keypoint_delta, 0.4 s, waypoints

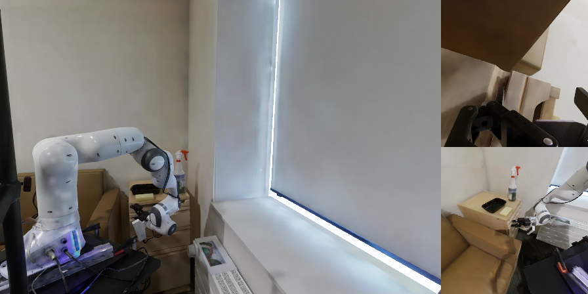R -531 579 1299, -84 -4 55, -15 -94 -29, 89. Camera 531, 0 12 99, 100 -2 0

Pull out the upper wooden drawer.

R522489449497484501504494497
